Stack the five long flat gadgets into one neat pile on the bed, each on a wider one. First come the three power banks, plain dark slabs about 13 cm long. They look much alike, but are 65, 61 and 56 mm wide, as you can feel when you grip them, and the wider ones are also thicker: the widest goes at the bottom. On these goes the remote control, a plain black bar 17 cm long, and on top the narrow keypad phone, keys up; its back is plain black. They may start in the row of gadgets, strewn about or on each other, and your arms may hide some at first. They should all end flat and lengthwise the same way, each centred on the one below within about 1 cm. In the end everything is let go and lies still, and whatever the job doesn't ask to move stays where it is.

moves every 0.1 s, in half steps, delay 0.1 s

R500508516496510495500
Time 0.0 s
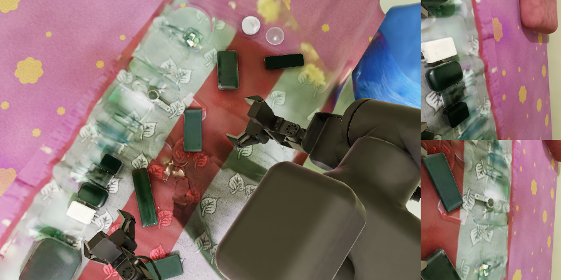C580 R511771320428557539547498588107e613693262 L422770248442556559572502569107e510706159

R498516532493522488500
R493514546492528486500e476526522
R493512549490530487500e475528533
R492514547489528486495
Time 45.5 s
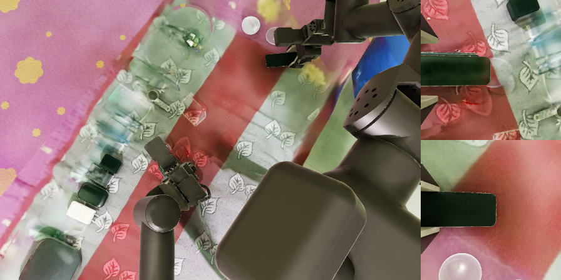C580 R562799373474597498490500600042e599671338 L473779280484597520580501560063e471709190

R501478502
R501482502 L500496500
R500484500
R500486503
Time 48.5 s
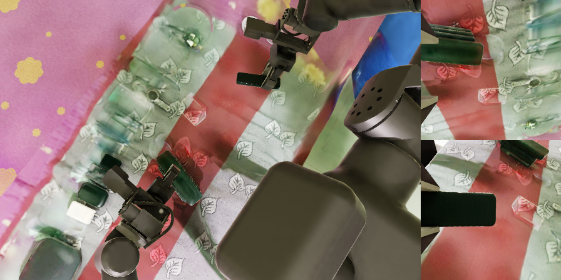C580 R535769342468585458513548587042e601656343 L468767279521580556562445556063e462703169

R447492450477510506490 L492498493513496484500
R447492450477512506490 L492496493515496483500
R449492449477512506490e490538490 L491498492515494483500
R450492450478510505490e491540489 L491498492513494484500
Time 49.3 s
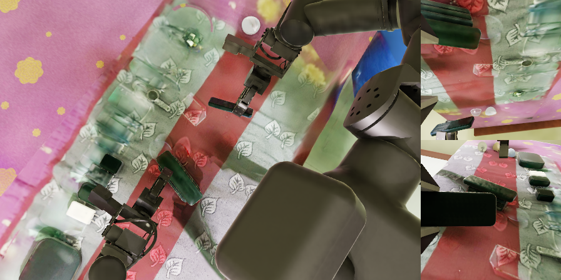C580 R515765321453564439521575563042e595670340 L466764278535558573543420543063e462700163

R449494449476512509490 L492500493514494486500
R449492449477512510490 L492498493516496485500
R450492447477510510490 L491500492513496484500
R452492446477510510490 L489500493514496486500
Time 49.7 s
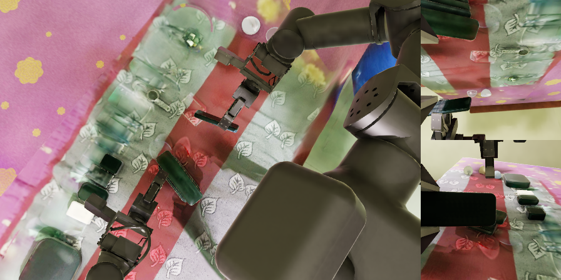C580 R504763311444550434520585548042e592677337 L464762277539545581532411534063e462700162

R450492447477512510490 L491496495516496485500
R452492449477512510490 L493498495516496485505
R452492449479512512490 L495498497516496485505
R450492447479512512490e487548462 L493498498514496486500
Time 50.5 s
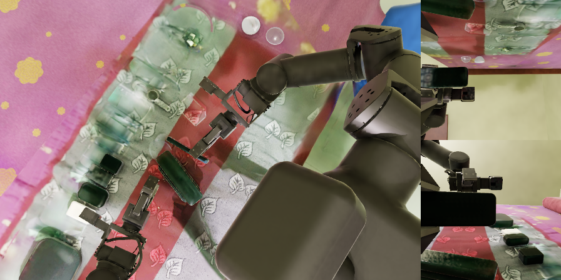C580 R484760290427519434510598517042e586693326 L460759276541515590511401511067e463702165

R479498473489506506490 L499502498507498492500
R474496474488506507490 L499498498509498493500
R473496470488506507490 L499502498508498494500
R480496478492506506490 L500502500506500495500
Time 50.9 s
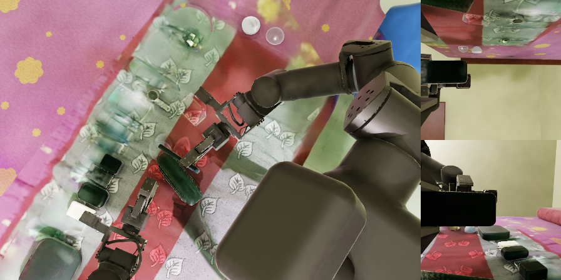C580 R479759284424510436506600508042e584697321 L459758275539507592505400505067e464703167

R485498481494504505490 L500502500505500496500
R488498484494502505490 L501500502
R489498486495502504490 L503502500500500497500
R490498490497502502490 L503500500502500496500
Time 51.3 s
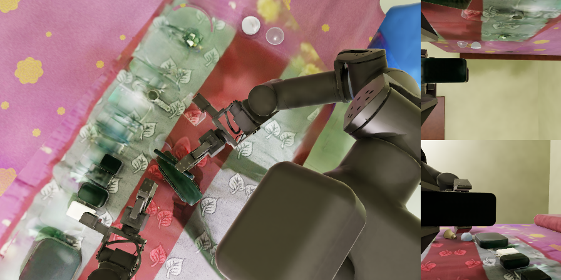C580 R476758281422504438502600504042e582700318 L459758275539503592503400503067e464703168

R490498490497502502490
R491500489495502504490 L503500500503500498500
R490498487495502504490
R494500492
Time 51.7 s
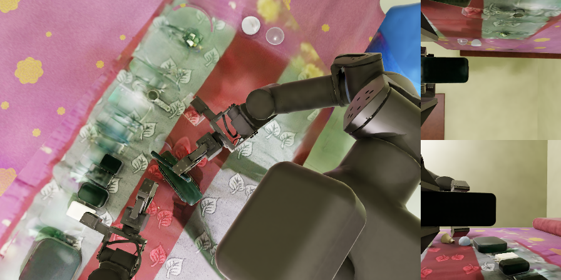C580 R474758279421501439500600501042e581701316 L459758275539501592501400501067e464703168

hold
hold
hold
hold
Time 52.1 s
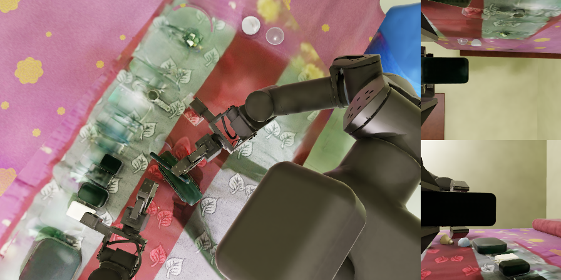C580 R473758278421500439500600501042e580702316 L459758275539501592501400501067e464703169

hold
hold
L507498512
L514498524502498499500
L521496529
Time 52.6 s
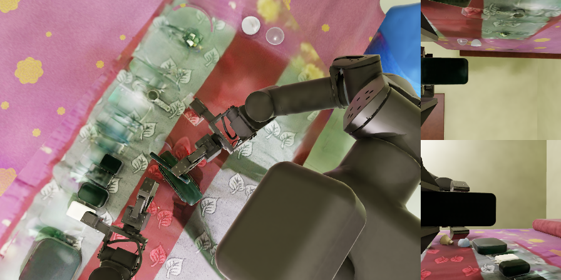C580 R473758278421500439500600500042e580702316 L460758276539501592501400501067e465704169

L521498527
L519500521
L517500518
L510498513
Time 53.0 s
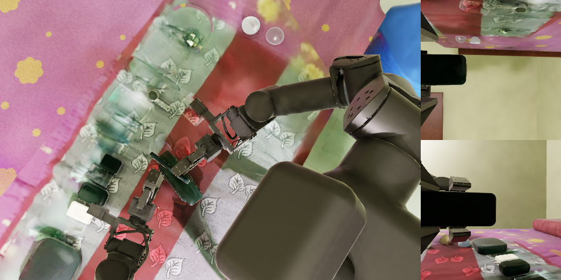C580 R473758278421500439500600500042e580702316 L463758282538500592500400500067e467706172

L507498509
L507498509
L510500510
L510498510
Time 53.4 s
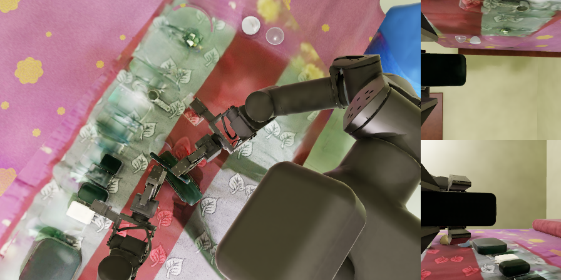C580 R473758278421500439500600500042e580702316 L465758284538500592500400500067e467706173

L510500510
L506500508
L504500502500500500460
L500500500500500500460
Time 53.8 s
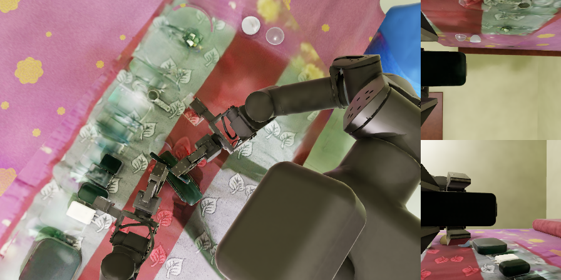C580 R473758278421500439500600500042e580702316 L466758285538500592500400500062e468707174

L500500500500500500471
L502500499500500500485
L502498499500500500485
L500498500500500500485
R500502500499500498528
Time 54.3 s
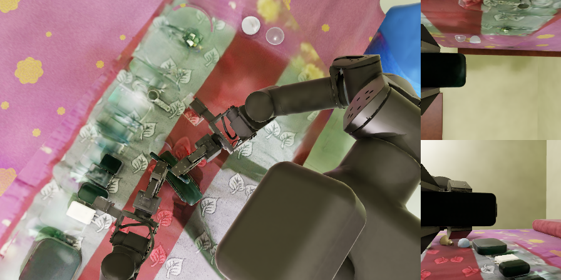C580 R473758278421500439500600500042e580702316 L466758285538500592500400500043e468707174

R500502500499500498528
R500500500500500500521
R500498500500500500506
hold
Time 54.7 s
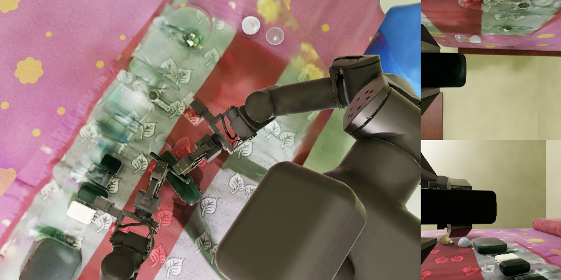C580 R473758278421500439500600500068e580702316 L466758285538500592501400500043e468707174

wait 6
R504502505 L493506488494502505490
R507502509 L487510477486504508490
R510500513 L488512482480504516490
R511500514 L497514492475506523490
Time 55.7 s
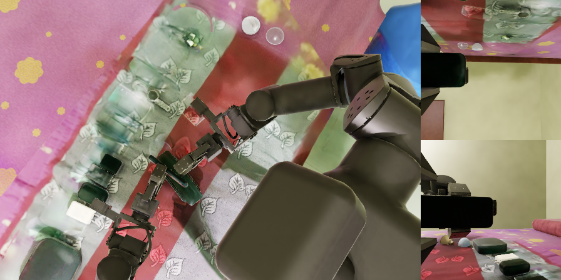C580 R474758279421500439500600500068e580701316 L465760283540509591505400508043e467705171

R512500516 L503512498475506523490
R512500516 L504512499475506523490
R512500518 L507514499473508524490
R513500520 L506512501473508524490
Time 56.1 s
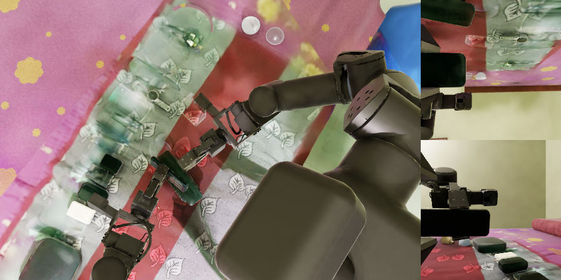C580 R477758282421500439500600500068e582700318 L465764282540534585523406527043e465704168

R513502520 L505512503476506524490
R512502518 L505510506476506524490
R514500517 L507512505476508524490
R513500520 L509508508477508526490
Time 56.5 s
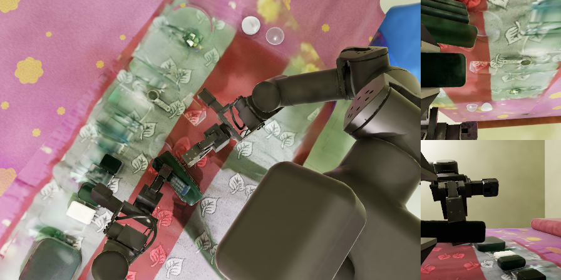C580 R479758285421500439500600500068e583699319 L466768281535558574540420544043e465703168

R512500518 L509512508477508526490e509510521
R512502518 L512512508477508526490
R512500518 L507510509477506526490
R513500520 L507510509477506526490
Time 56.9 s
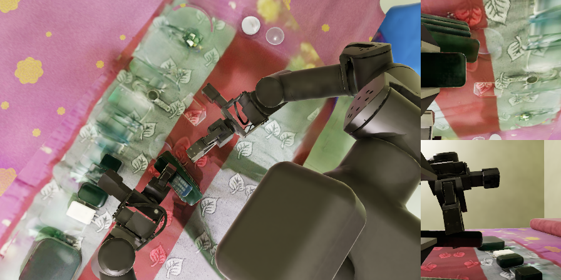C580 R482758289421500439500600500068e584698320 L467771281525576559556438555043e466705172

R513500520 L509512508477508526490
R512502518 L509512508478508527490
R512502518 L507514509478508527490
R512500518 L512516508478508527490
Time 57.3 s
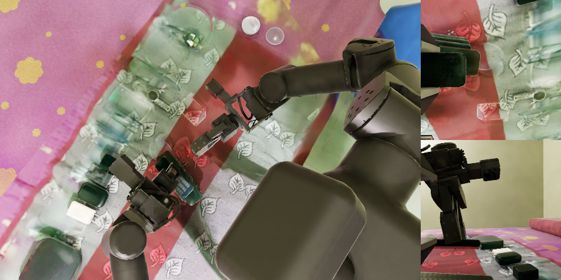C580 R485758292421500439500600500068e585696322 L468775282511589544569462561043e467707179

R512500518 L509518508478508527490
R510500515 L511520507478508527490
R508500514 L509526508478506527490
R507500512 L509530505480506526490
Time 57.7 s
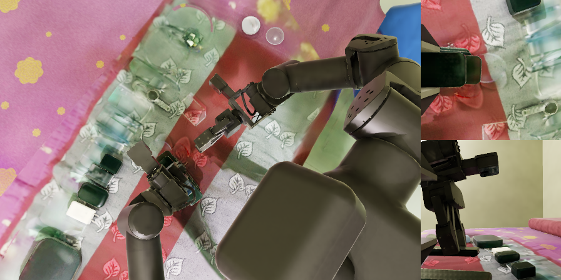C580 R487758295421500439500600500068e586695323 L469779282493596528577487562043e470709188

R505500509 L507520505487506516490
R503500508 L504516505497502505490
R502500506 L495516504
R502502506 L500518500498502501490
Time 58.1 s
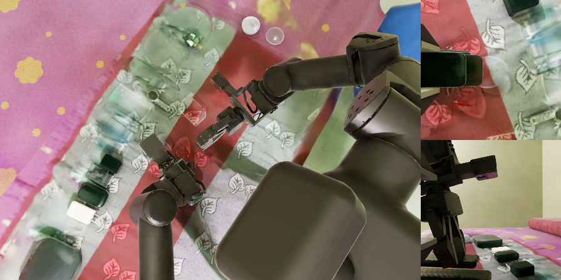C580 R488758296421500439500600500068e586695323 L470783283485597521579499561043e472710193

R502500506 L501516502
R501500504 L501508504
L500508503e485494504
L498510504e483494504
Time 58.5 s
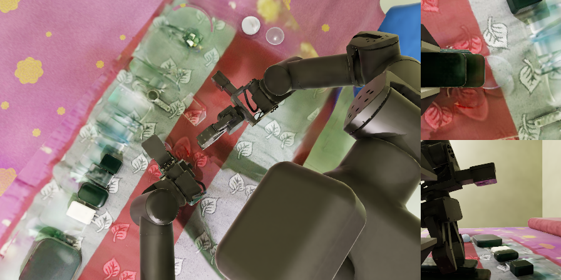C580 R488758297421500439500600500068e586695324 L471786283485597521580499561043e472710194

L494514499
L497510500
L497506500500500503516
L497506500500500503516
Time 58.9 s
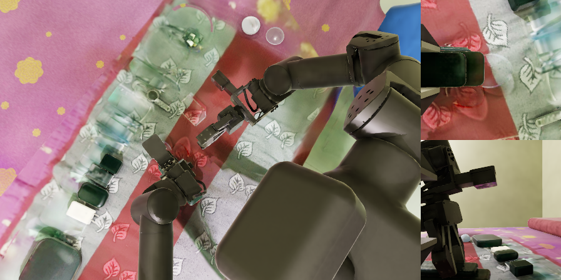C580 R488758297421500439500600500068e586695324 L471788283485597521580499560044e470709194

L499504498498500501513
hold
hold
hold
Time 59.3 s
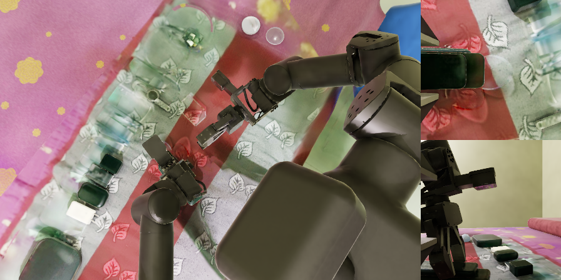C580 R488758297421500439500600500068e586694324 L471788283484597520580500561057e470709194

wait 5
L500476500
L499450498
L502440493
L508446484
L518452475
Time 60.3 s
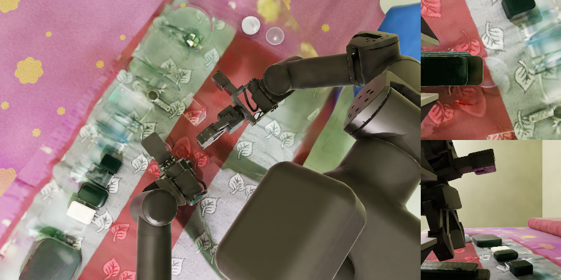C580 R488758297421500439500600500068e586694324 L471779282484597520580501560057e470709193

L522456473
L522466473
L517474476
L509486485
